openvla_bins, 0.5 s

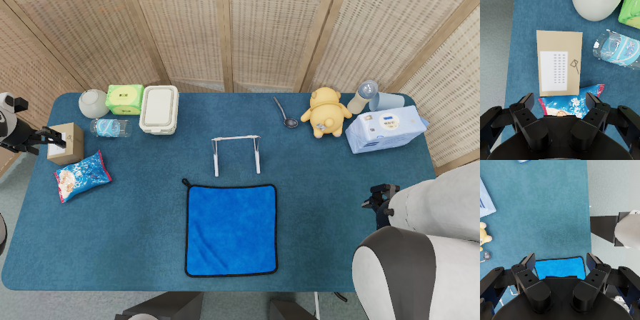R 261 139 527, 0 35 94, -14 93 -34, 85. L -597 -36 814, 12 33 94, 97 -24 -4, 85. Camera 849, 0 -36 -93

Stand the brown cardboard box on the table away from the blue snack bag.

128 128 128 128 128 128 255 126 128 134 128 128 128 255
